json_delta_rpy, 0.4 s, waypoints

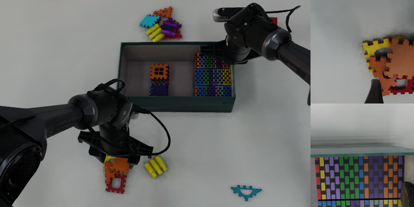R 448 -91 77, 24 -1 -97, -1 -100 0, 2. L 192 187 59, -21 11 -97, -19 -98 -7, 61. Camera -12 24 856, 40 9 -91, 3 -100 -8

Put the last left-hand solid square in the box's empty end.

{"right": {"position": {"x": -0.2, "y": 0.0, "z": 0.0}, "rotation": {"roll": 0.0, "pitch": 0.1, "yaw": 0.0}, "grip": 0.00}, "left": {"position": {"x": -1.2, "y": -2.9, "z": -36.1}, "rotation": {"roll": -1.9, "pitch": -0.6, "yaw": -7.9}, "grip": 0.63}}
